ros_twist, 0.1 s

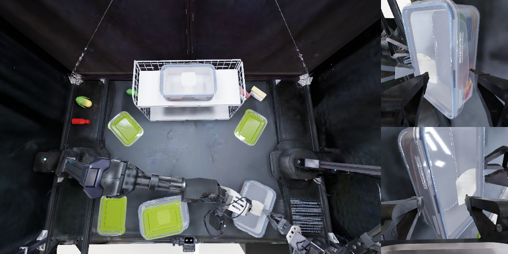R -195 -312 67, 42 56 -71, 44 56 70, 56. L -155 -215 69, -36 -65 -67, 31 59 -74, 56. Camera -3 -3 771, 22 0 -97, 0 -100 0

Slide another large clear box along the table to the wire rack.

right_twist: {linear: {x: 0.016, y: 0.022, z: 0.006}, angular: {x: 0.00, y: 0.00, z: 0.00}}
right_gripper: {position: 0.056}
left_twist: {linear: {x: -0.023, y: -0.007, z: 0.024}, angular: {x: -0.03, y: 0.00, z: -0.03}}
left_gripper: {position: 0.055}
